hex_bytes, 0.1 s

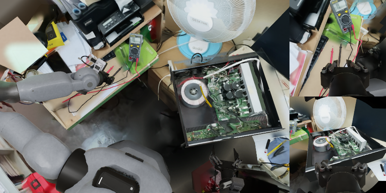R 356 1105 37, 15 58 80, 99 -4 -16, 90. L -176 1190 401, 21 91 34, 83 2 -56, 32. Camera 1255, 0 97 24, 100 0 0

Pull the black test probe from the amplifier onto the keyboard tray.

8008008008008008000007698787618277AF6C18DB
